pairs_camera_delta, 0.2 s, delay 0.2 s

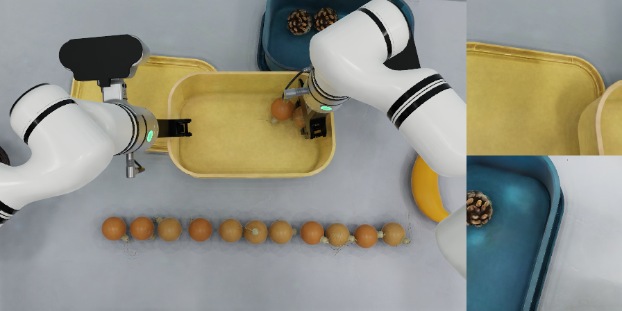R 112 -60 842, -4 16 99, 18 97 -15, 36. L -90 -39 803, 21 -5 98, 98 -4 -21, 4. Camera 857, 4 -26 -96

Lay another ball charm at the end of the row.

R: position x=-1 y=+1 z=+0 rotation rx=+0.0 ry=-0.1 rz=+0.0 grip=-21 | L: position x=+0 y=+0 z=+0 grip=-4
